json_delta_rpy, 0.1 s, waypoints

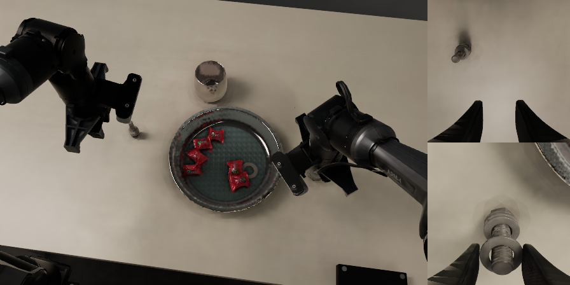R 282 -191 63, 14 -19 -97, 82 57 1, 35. L 274 228 132, -1 0 -100, -100 4 1, 27. Camera -13 -19 741, 42 6 -91, 13 -99 0

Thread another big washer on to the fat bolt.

{"right": {"position": {"x": -0.3, "y": 2.0, "z": -9.5}, "rotation": {"roll": -0.2, "pitch": -0.3, "yaw": -0.2}, "grip": 0.29}, "left": {"position": {"x": 1.0, "y": -0.8, "z": 0.0}, "rotation": {"roll": 0.5, "pitch": -0.3, "yaw": -0.6}}}
